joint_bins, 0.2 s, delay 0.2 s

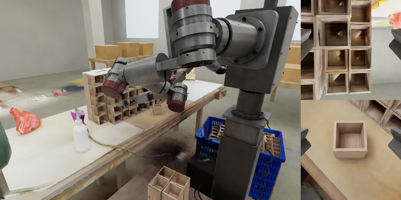R joints 151 -78 -131 -82 40 80 16, 464 -29 118, 46 45 -76, 71 -71 0, 82. L joints 18 71 38 -117 -5 115 38, 492 277 165, 92 13 -37, -14 99 0, 81. Camera -202 844 507, 62 -70 -35, -75 -66 0

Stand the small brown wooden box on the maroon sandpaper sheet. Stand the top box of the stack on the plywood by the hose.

128 128 128 128 128 128 128 254 124 125 127 132 127 120 131 206
